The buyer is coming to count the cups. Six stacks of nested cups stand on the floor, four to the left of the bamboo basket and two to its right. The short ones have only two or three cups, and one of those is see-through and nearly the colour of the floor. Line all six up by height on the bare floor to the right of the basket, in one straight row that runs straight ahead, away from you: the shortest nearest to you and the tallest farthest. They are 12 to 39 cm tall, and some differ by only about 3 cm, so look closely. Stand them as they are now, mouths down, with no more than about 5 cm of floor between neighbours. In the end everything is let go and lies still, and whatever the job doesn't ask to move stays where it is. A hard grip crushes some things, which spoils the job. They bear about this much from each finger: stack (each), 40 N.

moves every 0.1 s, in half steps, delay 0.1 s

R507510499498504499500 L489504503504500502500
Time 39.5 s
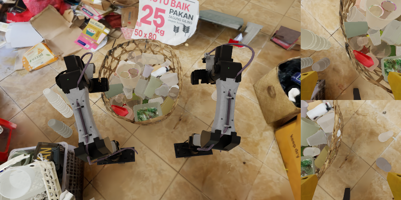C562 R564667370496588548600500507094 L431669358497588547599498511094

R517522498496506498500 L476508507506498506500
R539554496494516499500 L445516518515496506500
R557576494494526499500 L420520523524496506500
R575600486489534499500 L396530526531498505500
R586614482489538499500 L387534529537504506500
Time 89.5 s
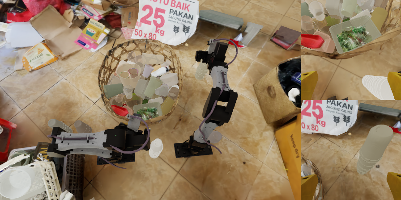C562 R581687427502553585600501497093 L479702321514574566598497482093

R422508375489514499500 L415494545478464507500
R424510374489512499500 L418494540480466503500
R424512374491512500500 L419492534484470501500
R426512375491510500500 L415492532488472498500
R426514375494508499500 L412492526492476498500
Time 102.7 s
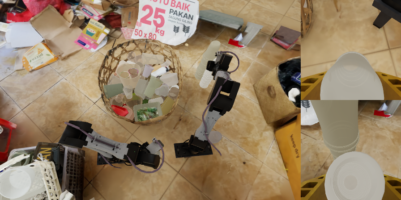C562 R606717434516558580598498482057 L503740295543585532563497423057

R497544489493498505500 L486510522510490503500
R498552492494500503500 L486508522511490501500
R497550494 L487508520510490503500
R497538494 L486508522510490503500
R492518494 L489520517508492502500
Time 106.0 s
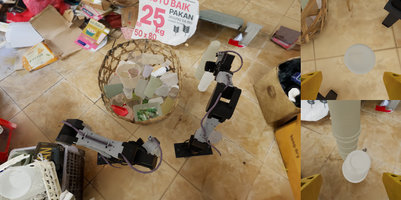C562 R601707423513562577599500483082 L495729298534586537569504428081

R407484399487498502513 L428450564475472514512
R396494388485498503507 L422454558474470511506
R400496386486500501500 L422458549473474508500
R402496387488500501500 L427464540474478507500
R404500386488498501500 L431468536478480504500
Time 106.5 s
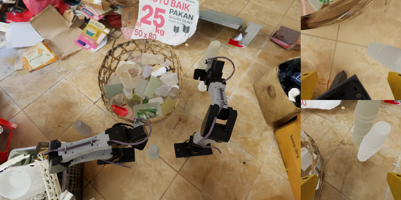C562 R578701401508567573599500489093 L475721312512594531590502457093

R407502385488496501500 L435476529481484501500
R410504384488496501500 L435480529485484499500
R412506383490492502500 L431484524489484499500
R414506384491490500500 L425486522492486498500
R415506383491486500500 L422492520496484498500
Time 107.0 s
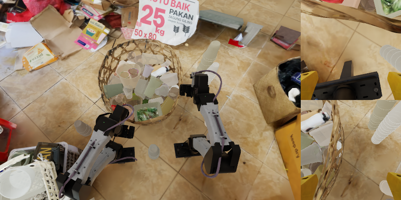C562 R554699374499572569600500501093 L457718318502598521599501488093

R417506384494482499500 L419498520501484498500
R425510386494476499500 L405510529505478498500
R430512388495474497500 L391520539508472498500
R437514397496472498500 L376538543508470498500
R444518405497472496500 L372552541508470498500
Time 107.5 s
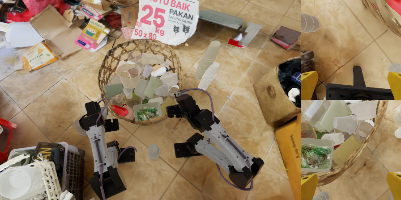C562 R533699346479575563595501531093 L433719324494597524598501522093

R448532414499476497500 L372564536508472498500
R446546417501476498500 L374568533508472498500
R447566416504478500500 L374572528510472498500
R447576413506478501500 L373572526512470499500
R444584409510480503500 L384568522513474500500
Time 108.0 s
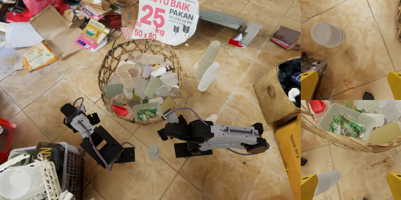C562 R518709322458576550578501563093 L402731333483594528588502548093

R443584407511482506500 L391560522515476501500
R456578413512486507500 L417538520513482500500
R464568422513490509500 L441522518511486501500
R477548449513496509500 L467508514509494500500
R485532474512500507500 L478500511506496501500
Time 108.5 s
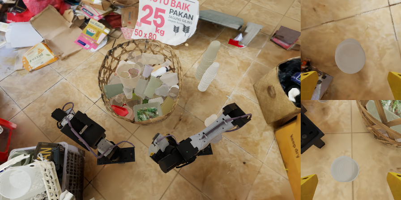C562 R506726299446574541561501579093 L385743336477592530580500560093

R495514497511506506500 L485496510506498501500
R496504507510506503500 L485496510506500501500
R499502511510506503500 L485496510
R499502511509504500500 L488496510
R499502511509504500500 L489496508
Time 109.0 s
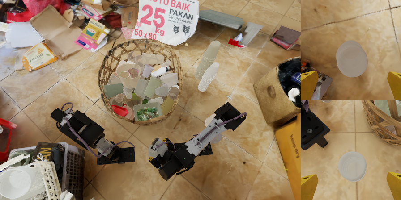C562 R505728295444572541561502579093 L384743336476592531579500561093

R499504511510504498500 L494498506
R500502509507502499500 L496500503
R499500506
R498498504
hold
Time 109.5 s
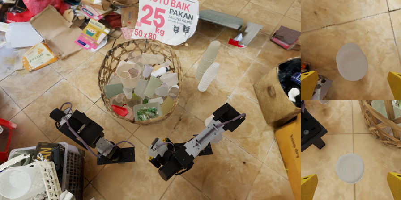C562 R505729297444570545562499579093 L383743337476591533579498561093

hold
R499506502 L500504500
R497510501 L499508502
R495524504501500498495 L499522502500500500495
R494538508502500496495 L502534501498500499495
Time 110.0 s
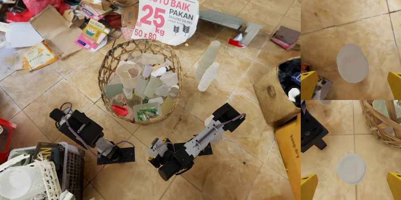C562 R504729296443569544562501579093 L382743338475591534579499561092

R495550513506498494491 L505548498497500496492
R495556513506498492493 L514560496497500494494
R496556512505496491500 L520562492495500493500
R498552512506496489500 L526560489494500490500
R502542510506496489500 L529550488494500490500
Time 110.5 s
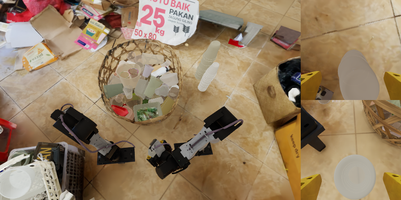C562 R501739298442568545563503578083 L378750340473590535579500561083

R502534505504496488500 L529542488495500493500
R503526504500496491500 L529536488495500493500
R502520501499496493500 L529534488495500493500
R504516500499496493500 L529532488493500492500
R503514499499496493500 L528528485493500492500
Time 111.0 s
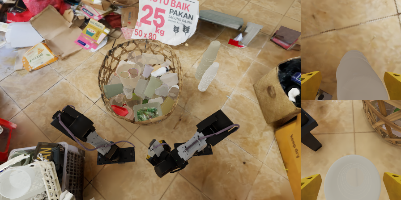C562 R501743299443568546563500578083 L378754340473590535579500561083

R503512499499496493495 L528524485495498493495
R504512497499496493495 L525520486495498493495
R504510497499496493490 L527520487495500493490
R504510497499498493490 L527520487495500493490
R504508497498498495490 L527520487495500493490
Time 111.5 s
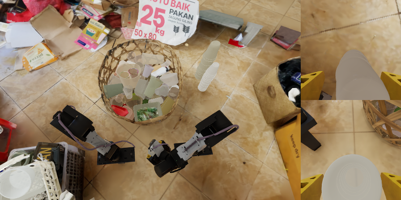C562 R501744299443568546562499578073 L378755340473590535579500561073

R502508496498498495490 L523516487495500493490
R502506496497498496490 L515510492497500496490
R501504498497498496490 L509504496498500499490
R499502497499498497490 L505502498498500499490
R499500497500498500490 L502500501500500500490
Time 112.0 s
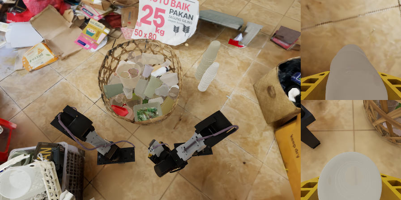C562 R501745299444570545562499579057 L381757338476591533579498562054

R499500497500500500495 L500500500499500502490
R501500498500500500495 L500500500499500502495
R499500497500500500495 L500500500500500500495
R499488497500500500505 L500484500500500500495
R500476500 L500468500500500500505
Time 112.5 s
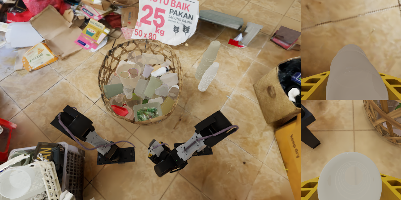C562 R501745299444570545562499579057 L381757338476591533579499562052

R496436498 L503420504
R487396495496498507500 L498376512503502506500
R474346493492498516500 L492324532509506516500
R475320500493498517500 L491298547513510523500
R484310509494496515500 L507294547514512521500
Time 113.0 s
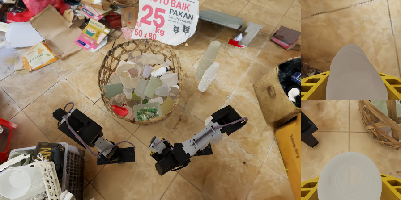C562 R504730301448572546560493579057 L389742336485595528580495560052

R491308513495494513500 L520300543513512518500
R501310516496492512500 L530304538511512517500
R506312519496490512500 L535302537512514515500
R510326519497492510500 L536314535512512515500
R514338521500492509500 L536328530514512516500
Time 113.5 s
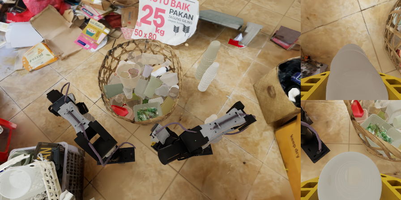C562 R506693305445572542558496581057 L400707342487594531586495550052

R509380516500494509500 L526368523512508515500
R507414513501496507500 L517398516511504513500
R503456506 L502434508510500512500
R500474504 L495454504509500509500
R500484504 L494464503509498509500
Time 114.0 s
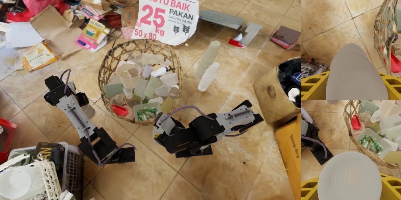C562 R508674307442570540555498583057 L406690346487593534589497545052

R500484504 L494464503509500509500
R500484504 L494464503509500509500
R500484504 L494464503509500509500
R502486505 L495470502507500508500
R503490504 L496480498504500505500
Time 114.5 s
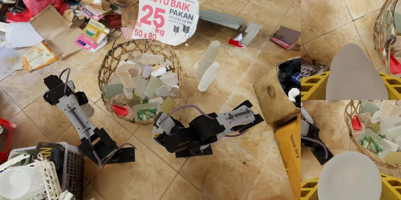C562 R508673307441570540555499583057 L405688346485592536589497545052

R501494503 L498490499
R501496503
hold
hold
hold
hold
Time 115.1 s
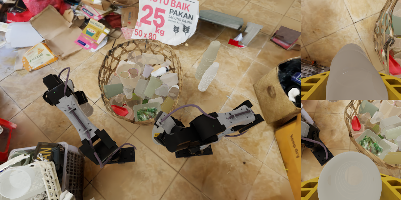C562 R508672308441570540555499583057 L405686346483591537589498545052

hold
hold
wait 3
R504486502 L506488501
R506472506 L514476503499504502500
R510438519497502501500 L536444510499510502500
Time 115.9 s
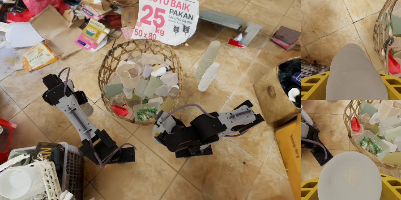C562 R509671308441569541556499583057 L406684346483591537589498545052

R514416530498506499500 L554422517500516500500
R517418550499514497500 L578418532502522501500
R515436565500520496500 L595432543503526499500
R534466590500538491500 L620466548499534497500
R551486609497552489500 L633492548497538496500
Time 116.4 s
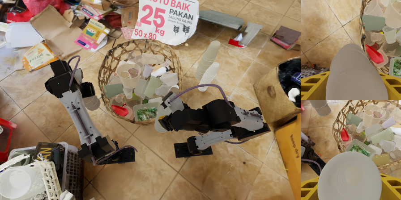C562 R514653321446567551570503571057 L422668350489591541597500526052

R575502610497562489500 L647508535495544497500
R587506605495562493500 L652512524495548497500
R596510587496558495500 L656512505496550500500
R604512578495554497500 L657510490496554500500
R606524561492546498500 L653510472496556500500
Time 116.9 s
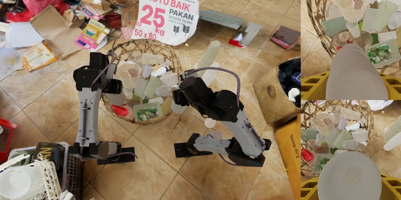C562 R536651345484567572598500522057 L456666355507591542599499484052

R606538552492540498500 L649510459496556500500
R593568556490528497500 L643510440497556501500
R583590566489522499500 L639510426496558503500
R568616577487510500500 L626510408496556503500
R558628583487502502500 L616510396496554503500
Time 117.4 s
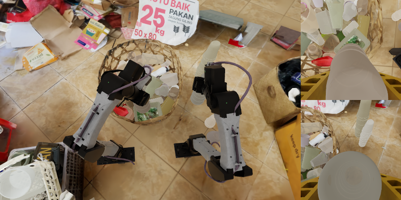C562 R563658360515566574598500480057 L489666342526591533579499439052

R552638586489496503500 L596512383496546503500
R549644587488494505500 L580512375498542504500
R548650584486492504500 L549532386498526504500
R548652580487490507500 L525550402498514504500
R548652575488490505500 L502596428
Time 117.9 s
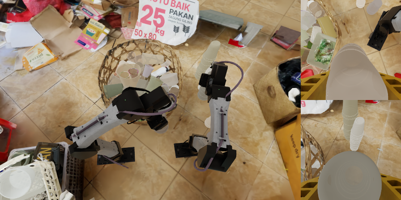C562 R579682380523567571596498470057 L509668316537591520550499413052

R548650573490490506500 L493632444500494504500
R548656568489488508500 L480664457499490506500
R548660564489488508500 L472674467498486508500
R543664559489488508500 L464676474500484509500
R539666555491486509500 L462678478500484509500
